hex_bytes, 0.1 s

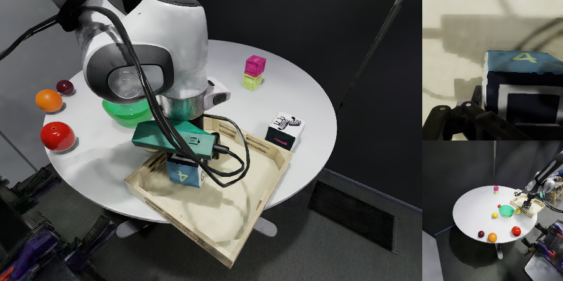R -45 418 325, 0 100 -1, -97 0 22, 88. Camera 462, 2 72 69, 100 -2 0

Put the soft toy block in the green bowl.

7FB8017FD80080080073B
